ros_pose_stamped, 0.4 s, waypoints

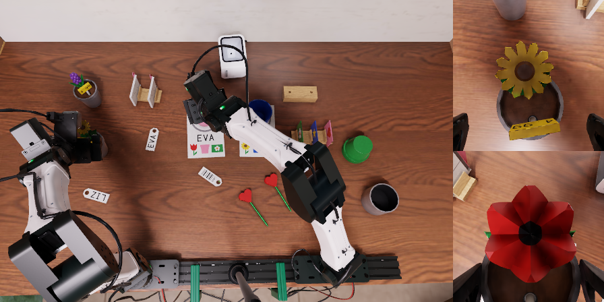R 464 88 111, 56 23 -80, 35 -94 -3, 72. L 343 415 120, 57 1 -82, 1 -100 0, 91. Camera 32 51 926, 33 -3 -94, -2 -100 3
right_pose: {position: {x: 0.4640, y: 0.0884, z: 0.1107}, orientation: {x: -0.933, y: -0.164, z: -0.311, w: 0.069}}
right_gripper: {position: 0.0716}
left_pose: {position: {x: 0.3433, y: 0.4148, z: 0.1195}, orientation: {x: -0.954, y: -0.004, z: -0.301, w: 0.002}}
left_gripper: {position: 0.0909}

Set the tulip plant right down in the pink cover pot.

right_pose: {position: {x: 0.4605, y: 0.0858, z: 0.0841}, orientation: {x: -0.942, y: -0.164, z: -0.287, w: 0.056}}
right_gripper: {position: 0.0305}
left_pose: {position: {x: 0.3435, y: 0.4150, z: 0.1192}, orientation: {x: -0.954, y: -0.003, z: -0.301, w: 0.001}}
left_gripper: {position: 0.0918}
